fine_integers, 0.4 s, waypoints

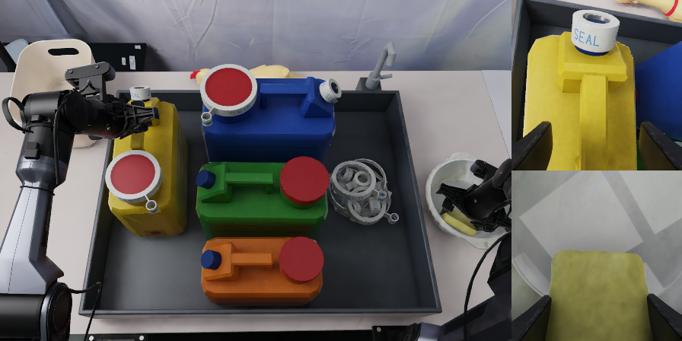R 281 -464 53, 0 0 -100, -57 -82 0, 62. L 410 245 274, 46 -17 -87, 3 -98 20, 61. Camera 2 23 920, 42 -2 -91, -2 -100 1
28079,-46447,5329,-29985,9321,-33,6235,41041,24460,27380,28629,1201,6994,6070

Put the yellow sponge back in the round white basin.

28079,-46447,5329,-30077,9312,-161,8978,41020,24456,27338,28580,1112,7084,6168
